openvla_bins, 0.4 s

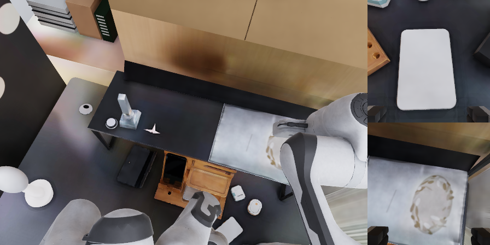R 334 37 763, 1 21 98, 100 9 -3, 78. L 126 434 1009, 20 27 94, 58 74 -34, 75. Camera 1133, 1 -43 -90

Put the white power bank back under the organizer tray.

128 128 128 128 128 128 255 128 127 128 128 128 128 254
